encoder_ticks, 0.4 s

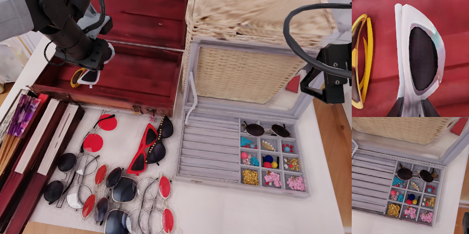R joints -12 77 98 -85 -6 -10, 275 -313 308, 46 5 -89, 10 -100 0, 98. L joints -28 124 112 -56 -1 -3, 474 115 120, 34 -12 -93, -32 -95 0, 15. Camera 72 -54 552, 50 -6 -86, -2 -100 6
1906,2924,3167,1086,1985,1930,98,1726,3460,3322,1407,2036,2018,15

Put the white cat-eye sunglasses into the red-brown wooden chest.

1906,2924,3167,1086,1985,1930,98,1772,3599,3434,1412,2049,2059,0
